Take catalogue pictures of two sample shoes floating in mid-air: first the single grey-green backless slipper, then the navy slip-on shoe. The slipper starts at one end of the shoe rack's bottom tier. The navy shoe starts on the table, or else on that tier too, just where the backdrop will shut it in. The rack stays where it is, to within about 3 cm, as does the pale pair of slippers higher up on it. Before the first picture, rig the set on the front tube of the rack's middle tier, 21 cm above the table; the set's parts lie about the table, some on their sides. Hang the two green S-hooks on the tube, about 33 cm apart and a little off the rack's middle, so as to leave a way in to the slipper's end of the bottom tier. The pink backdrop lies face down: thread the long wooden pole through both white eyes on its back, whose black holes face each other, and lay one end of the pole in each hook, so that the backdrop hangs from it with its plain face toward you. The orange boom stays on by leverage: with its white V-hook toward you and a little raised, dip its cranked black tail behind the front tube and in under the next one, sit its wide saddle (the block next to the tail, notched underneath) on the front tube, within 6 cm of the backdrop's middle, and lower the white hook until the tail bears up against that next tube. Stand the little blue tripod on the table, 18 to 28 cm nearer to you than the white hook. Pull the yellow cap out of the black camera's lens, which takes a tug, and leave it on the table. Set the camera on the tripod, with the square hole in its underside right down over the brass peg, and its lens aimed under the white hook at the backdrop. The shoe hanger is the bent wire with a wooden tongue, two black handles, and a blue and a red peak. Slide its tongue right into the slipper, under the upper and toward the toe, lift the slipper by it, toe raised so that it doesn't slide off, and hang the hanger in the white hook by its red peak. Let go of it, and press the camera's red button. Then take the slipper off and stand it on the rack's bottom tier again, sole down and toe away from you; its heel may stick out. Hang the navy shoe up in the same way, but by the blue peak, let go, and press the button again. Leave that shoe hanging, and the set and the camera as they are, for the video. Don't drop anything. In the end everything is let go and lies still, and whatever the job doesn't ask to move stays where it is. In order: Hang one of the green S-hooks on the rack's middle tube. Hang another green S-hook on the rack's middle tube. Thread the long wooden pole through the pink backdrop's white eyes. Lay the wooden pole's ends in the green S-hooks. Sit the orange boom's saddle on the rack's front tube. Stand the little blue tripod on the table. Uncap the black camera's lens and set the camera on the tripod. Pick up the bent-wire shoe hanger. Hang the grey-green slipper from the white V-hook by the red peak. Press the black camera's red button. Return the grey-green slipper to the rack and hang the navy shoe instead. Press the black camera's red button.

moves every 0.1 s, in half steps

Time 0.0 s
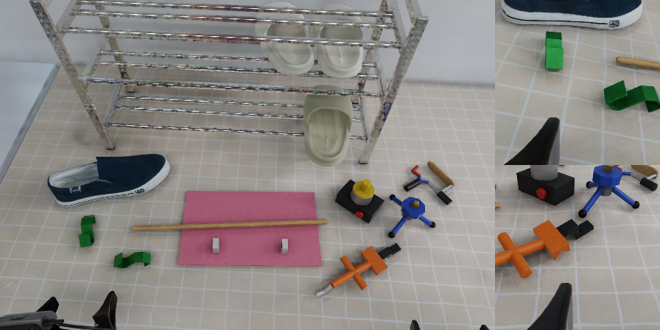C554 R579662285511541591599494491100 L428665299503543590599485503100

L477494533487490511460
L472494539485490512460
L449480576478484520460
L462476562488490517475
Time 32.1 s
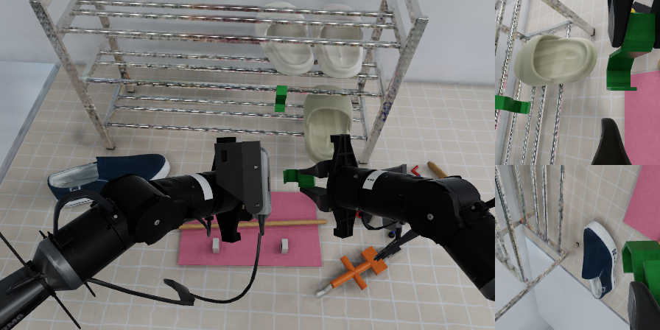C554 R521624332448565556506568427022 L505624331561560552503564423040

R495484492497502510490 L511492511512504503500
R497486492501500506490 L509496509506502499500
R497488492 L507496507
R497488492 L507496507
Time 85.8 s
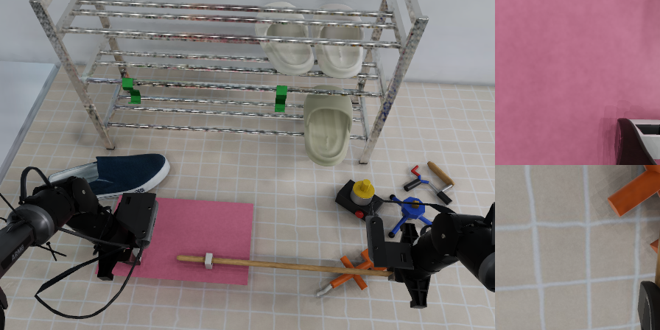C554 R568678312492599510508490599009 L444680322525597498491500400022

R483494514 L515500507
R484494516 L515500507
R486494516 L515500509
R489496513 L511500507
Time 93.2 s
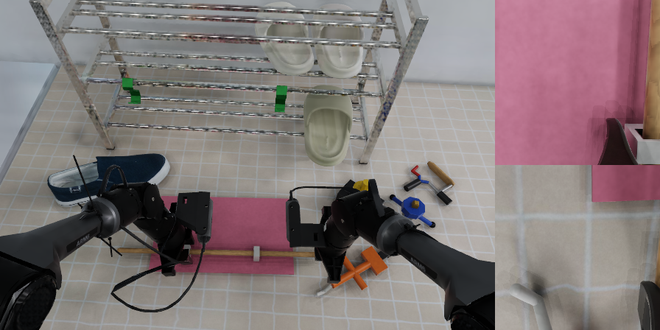C554 R536686325492599510503490599010 L468689327525597500497501400035

hold
L496498498
L496498500
L484500502500500504500
L470500501501502506500
L444500502499502512500
L421502498498502518500
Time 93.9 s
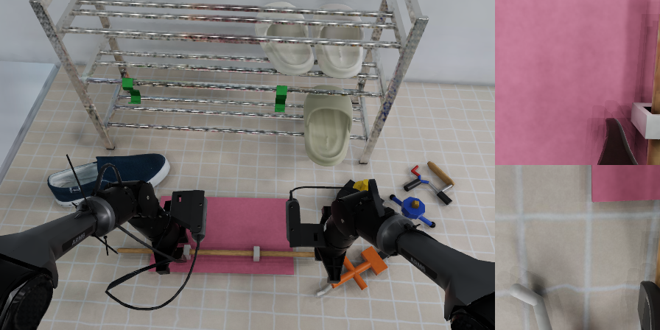C554 R536686325492599510503490599010 L465688328523597501498501400036

L429502495498502516500
L425504494498502518500
L423502494498502518500
L425502494498502518500
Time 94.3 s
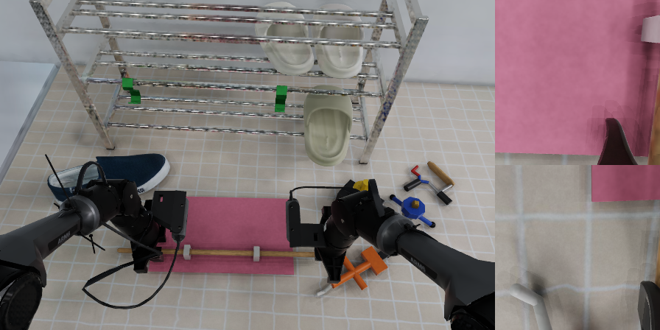C554 R536686325492599510503490599010 L451689329513599501498501400036

L433502493498502516500
L445502494497502514500
L455502493497502510500
L461502494497502508500
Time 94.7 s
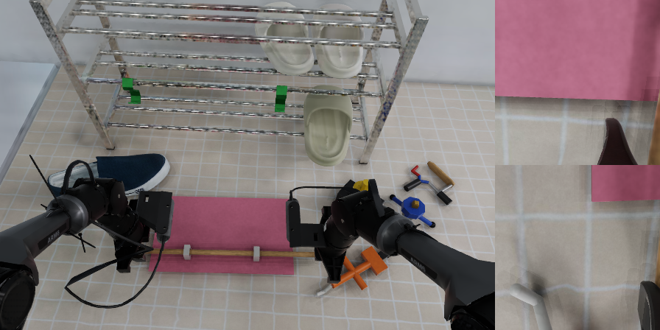C554 R536686325492599510503490599010 L443689329507600501499501400036

L469502493499502508500
L473500493499504506500
L475500493499504506500
L477500494499504506500
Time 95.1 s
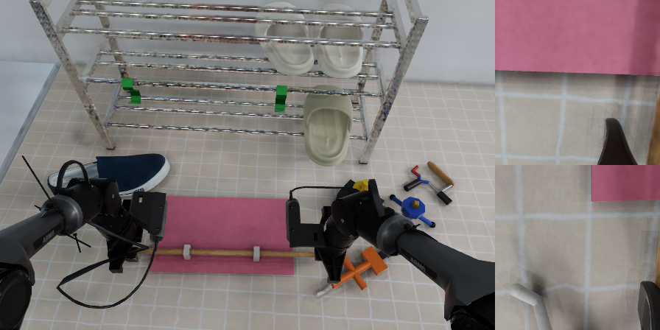C554 R536686325492599510503490599010 L439689329504600501498501400036

L477502494499502506500
L479502494499502506500
L485502493
L491500495
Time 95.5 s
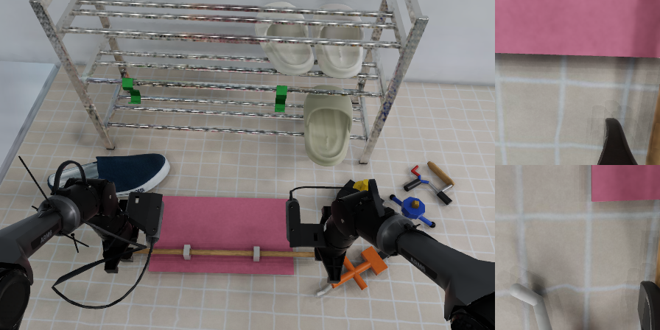C554 R536686325492599510503490599010 L437689329502600501498501400036

L493500495
L495500494
L495500494
L496500496
L498500498
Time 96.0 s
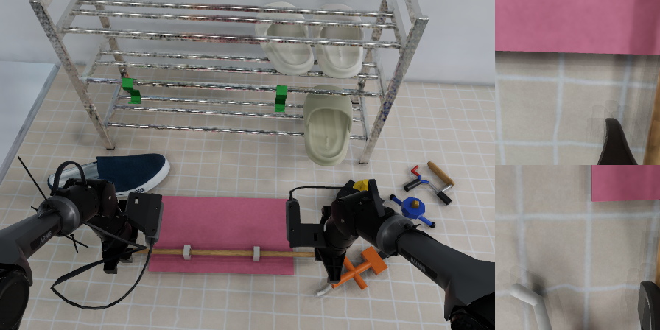C554 R536686325492599510503490599010 L436689328501600501498501400036

L498500498498500500464
L500500498498500500464
L500500498498500500479
L500500500500500500491
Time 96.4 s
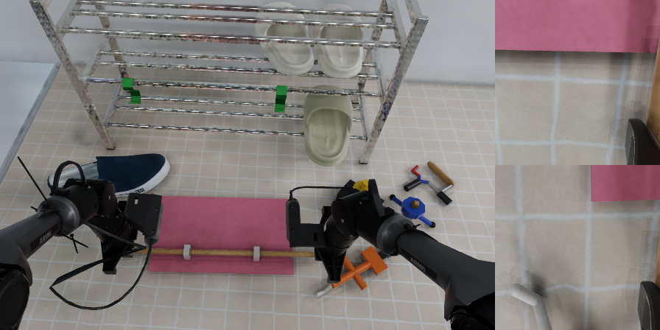C554 R536686325492599510503490599010 L436689328501600500497500400010

L500500502500500500491
L500500502500500500491
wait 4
R500488504506500499492 L501490506506500499491
R501478508512500499492 L501480510512500499491
R502454518524502500492 L500456520524500500491
R501434526536502500492 L501436528536500498491
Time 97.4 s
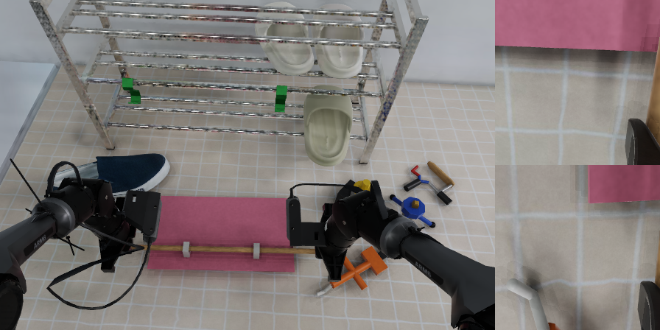C554 R536682327493598517503483599010 L436685329501600506497506400010

R502420542546502499492 L500422542546500499491
R504412556554500498492 L502414554552498499491
R503408572558500500492 L501410570556498498491
R504404582560500500492 L502408582558498498491
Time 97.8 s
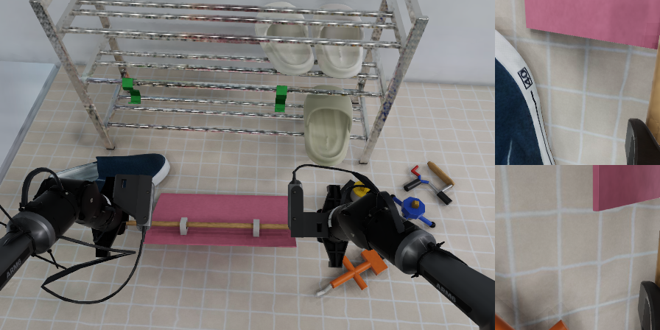C554 R536669335493590543503457590009 L436671338502594533497533406010

R500396576554500500492 L498398579554498496491
R495386569550502499492 L491388573548500497491
R488374556540502500492 L486376560538500498491
R482366544534502500492 L481368550532502499491
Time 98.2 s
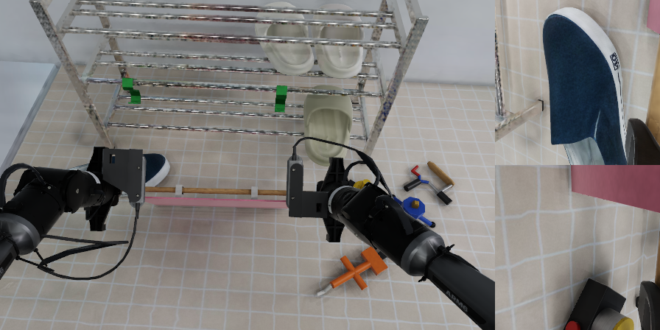C554 R535656344494578562503438579009 L435658349502585553496553415010

R482368542528502499492 L479372548528502497491
R482370542526502499492 L479376550526502497491
R482406564524502500492 L479412573524502498491
R483442584522502500492 L479446593522502498491
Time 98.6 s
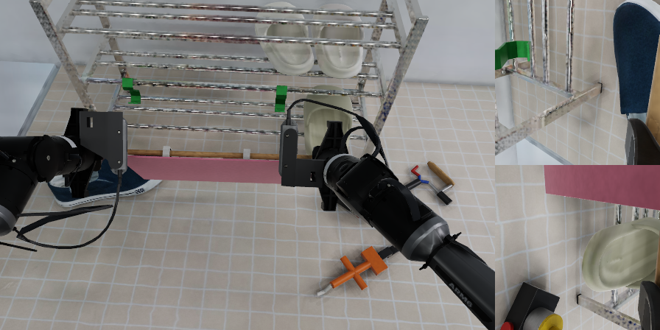C554 R530636353495568573503427569009 L431638359503576565495565424010

R484486600518502500492 L483490608518502498491
R489512606516502500492 L488516614516502498491
R491520607516502500492 L490524616516502498491
R491520609516502500492 L490524616516502498491
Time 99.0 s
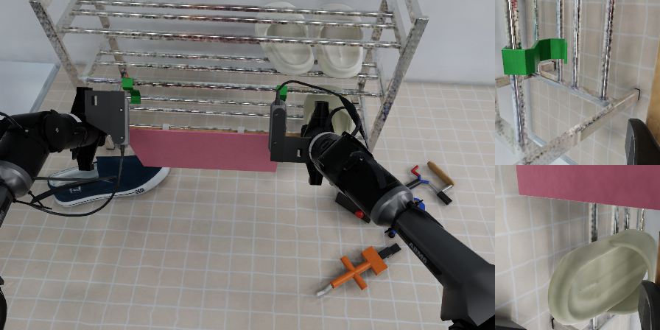C554 R528641369496565576504424565009 L428642376504573568495568427010

R491516604516500500492 L491518609516500498491
R492512597516500500492 L493514603516500498491
R496502575514500501492 L496504579514500499491
R496494555512500501492 L496498559512500497491
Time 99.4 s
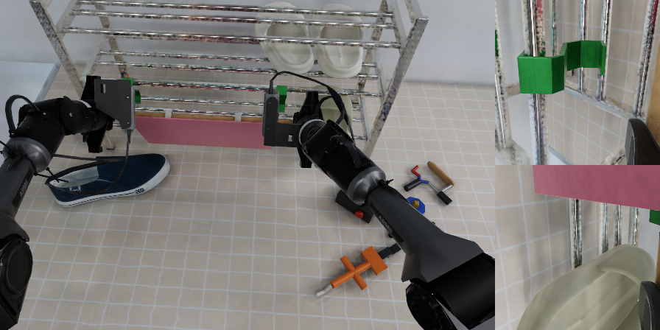C554 R526647382497562579505422562009 L427648390505571571494571430010

R499486532510500501492 L500490534510500497491
R500480520508498501492 L500486520508500497491
R501478512508498501492 L503484514508500497491
R503478512508498501492 L503484512508500497491
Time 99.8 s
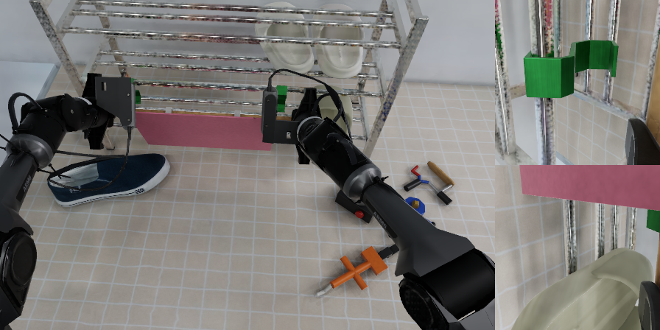C554 R526647384498561579505421561009 L426648392505570571494571430010

R501480510506498501492 L503484512508500497491
R501480510506498501492 L503484510508498497491
R501482508506498501492 L503484510506498499491
R499488506 L501488508
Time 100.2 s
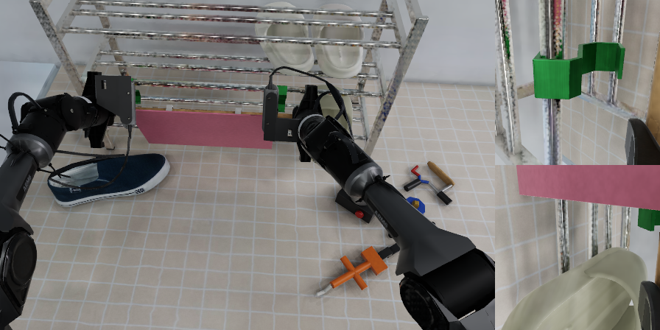C554 R526646385497560580504420560009 L427648393506569572494572431010

R498492504 L497492506
R498494502 L498496502
hold
hold
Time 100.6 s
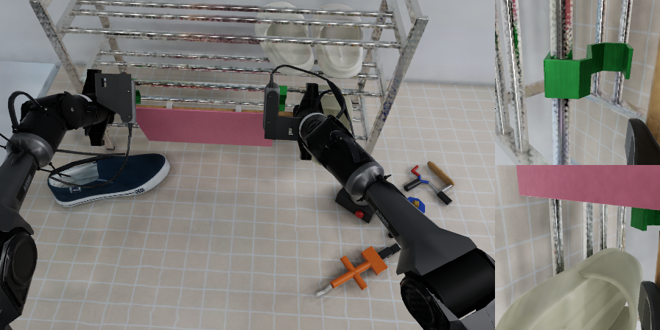C554 R527645386497559581504419559009 L427646394506568573494573432010

hold
hold
hold
R496502504 L499504510
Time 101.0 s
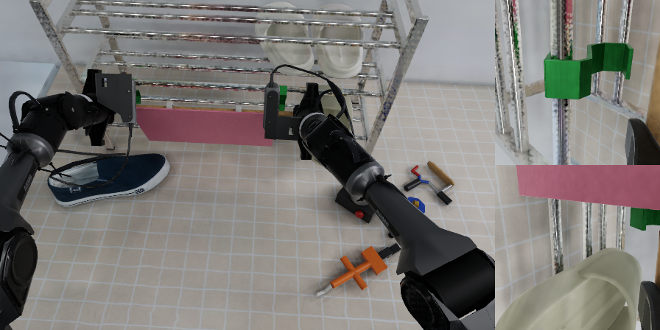C554 R527645386497559581504419559009 L427646394505568573495573432010

R497504512 L500506518500502498491
R498508520500502500492 L499510528
R498512524 L500516534
R501514526 L499516532
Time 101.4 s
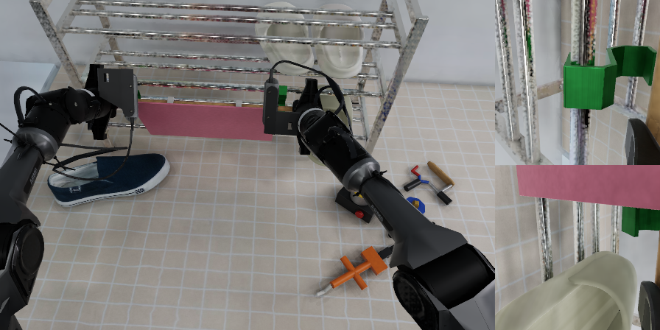C554 R527645390497557582504418557009 L427647398506567574494575434010

R500514524 L499518530
R500514522 L501516526
R500512520 L500514524
R499510512 L499512514
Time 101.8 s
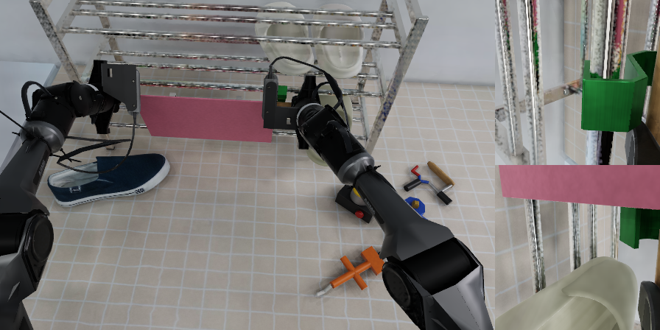C554 R527647395497557582505418558009 L427649404506567574494574433010

R501512508 L501514510
R501514508 L501516508
R498512504 L501514506
R498514504 L501516506
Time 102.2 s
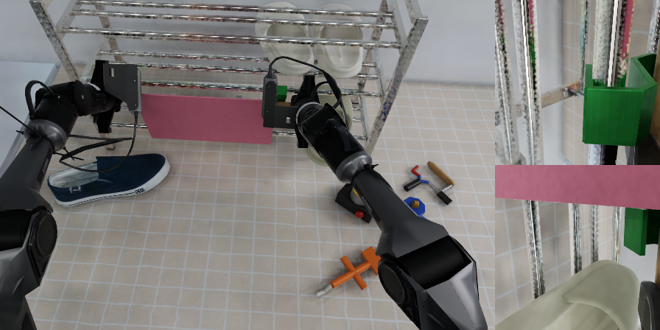C554 R527648396497558582504419558009 L427650405506567574494574433010

R498516502 L501518506
R498518502 L500518504
R498518502 L500518502
R498514500 L502512502
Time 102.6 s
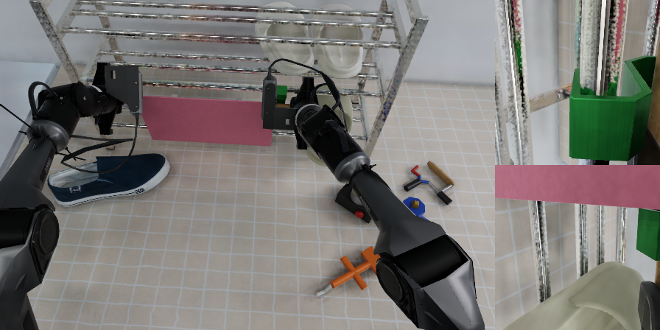C554 R527650397497558581504419558009 L427652406506568573494573432010

R498510500 L502508502
R498508498 L502508500
R500508498 L502508500
R500508498 L502508500
R500508498 L502508500
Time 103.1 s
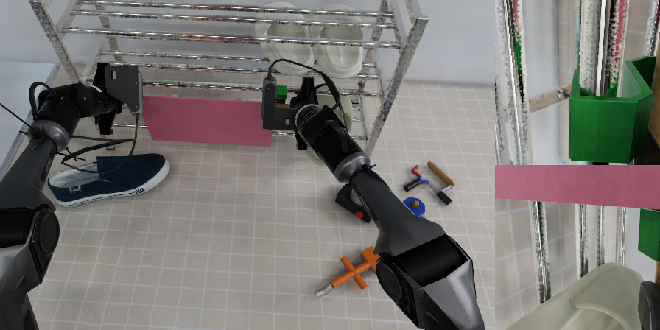C554 R527651397497558581504419558009 L427653406506568573494573432010

R500508498 L502506500
R500504498 L502504500
hold
hold
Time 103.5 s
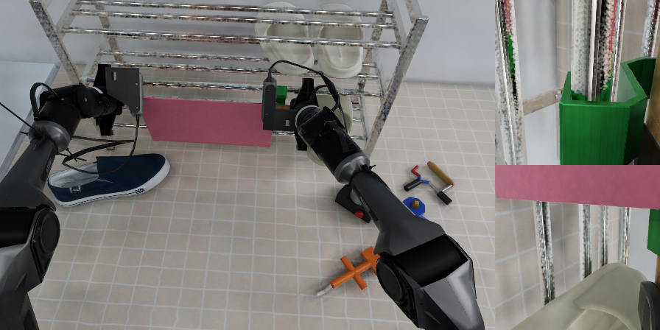C554 R527651397497559581505419559009 L427653406506568573494573432010

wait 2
R500500500500502500529 L500500500502502500529
R500500500500502500529 L500500500502502500529
R502500500500502500521 L500500498500502502521
hold
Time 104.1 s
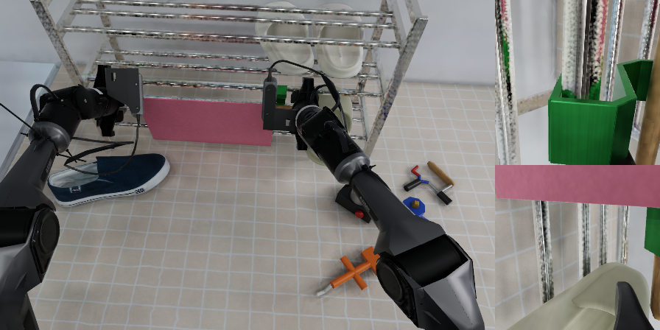C554 R527651397497558581504419558037 L427654406507568573496574432037

L500496498
L498496498
L498496498
L498496498
